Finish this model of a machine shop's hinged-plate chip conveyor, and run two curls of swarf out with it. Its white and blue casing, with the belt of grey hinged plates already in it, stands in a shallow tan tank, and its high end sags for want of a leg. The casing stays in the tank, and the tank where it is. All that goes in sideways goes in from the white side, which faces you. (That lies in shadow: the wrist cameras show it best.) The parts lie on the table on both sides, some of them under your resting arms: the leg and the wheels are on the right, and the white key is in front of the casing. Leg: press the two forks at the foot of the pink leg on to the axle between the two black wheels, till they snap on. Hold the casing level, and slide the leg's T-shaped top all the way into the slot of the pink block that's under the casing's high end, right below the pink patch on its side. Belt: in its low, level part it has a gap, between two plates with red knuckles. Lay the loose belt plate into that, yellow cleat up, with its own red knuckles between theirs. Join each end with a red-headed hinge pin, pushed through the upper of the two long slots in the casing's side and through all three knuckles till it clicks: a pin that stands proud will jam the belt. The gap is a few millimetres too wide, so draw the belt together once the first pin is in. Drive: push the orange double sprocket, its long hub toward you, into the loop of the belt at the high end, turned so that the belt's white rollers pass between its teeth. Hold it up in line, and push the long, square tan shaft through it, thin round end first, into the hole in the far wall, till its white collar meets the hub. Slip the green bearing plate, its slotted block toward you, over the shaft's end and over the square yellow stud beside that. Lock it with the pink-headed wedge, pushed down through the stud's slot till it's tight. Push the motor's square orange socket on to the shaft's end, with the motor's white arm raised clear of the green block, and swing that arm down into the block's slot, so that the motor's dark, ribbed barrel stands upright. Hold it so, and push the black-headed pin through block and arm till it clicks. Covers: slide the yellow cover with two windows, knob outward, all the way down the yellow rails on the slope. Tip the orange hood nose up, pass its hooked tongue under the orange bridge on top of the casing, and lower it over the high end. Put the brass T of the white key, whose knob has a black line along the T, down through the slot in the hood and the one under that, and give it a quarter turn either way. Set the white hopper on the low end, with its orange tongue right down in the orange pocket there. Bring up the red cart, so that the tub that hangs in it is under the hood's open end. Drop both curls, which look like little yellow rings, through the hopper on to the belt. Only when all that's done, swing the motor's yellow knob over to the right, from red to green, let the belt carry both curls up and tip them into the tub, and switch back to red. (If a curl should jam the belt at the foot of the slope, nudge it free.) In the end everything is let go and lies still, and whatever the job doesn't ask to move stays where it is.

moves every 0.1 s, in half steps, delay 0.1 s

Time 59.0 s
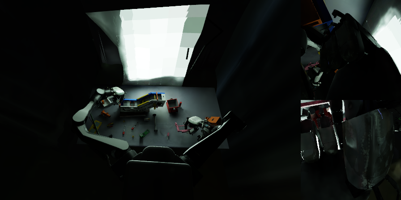C558 R578787364428562470521478405016 L446773414533585459551520584000

R475468529477518518490 L492516501
R477470530477520518490 L493516500
R472472529476520520490 L493516500
R470474525475518519490 L493516500
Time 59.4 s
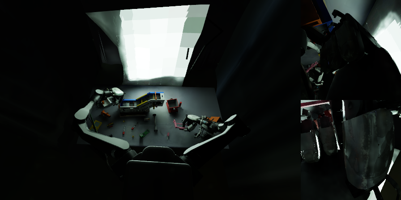C558 R573784367417546469511460409016 L445775414534585459551520584000

R467474526476520517490 L496516499
R464476526477520518490 L496516499
R461476524476522520490 L496516499
R460478523476522520490 L496516499
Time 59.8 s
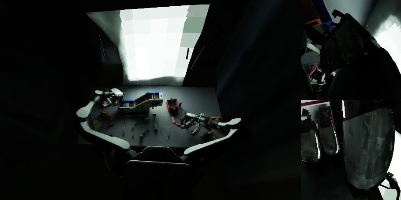C558 R567781371408530475503443418016 L443778414534585459551520584000

R456480521477522518490 L497514500
R453482518477522518490 L500512500
R448484515477524518490 L502508501
R445486513477522518490 L503506500
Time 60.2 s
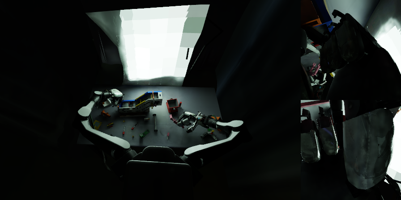C558 R560779376402518489495429430016 L443779414534585459550520584000

R440486509475522519490 L503506500
R439486511476524517490 L503506500
R440486509477524518490 L502506501
R439486506476524520490 L502506501
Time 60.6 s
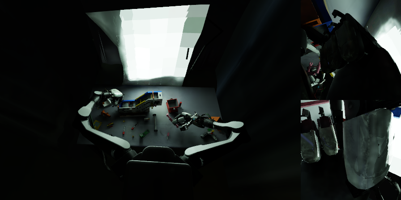C558 R551778379400507507490417445016 L443779414534584459550520584000

R438490505475522519490 L500506500
R438492505474522516490 L500506500
R438490505471522517490 L501506498
R435488506473522518490 L500504500
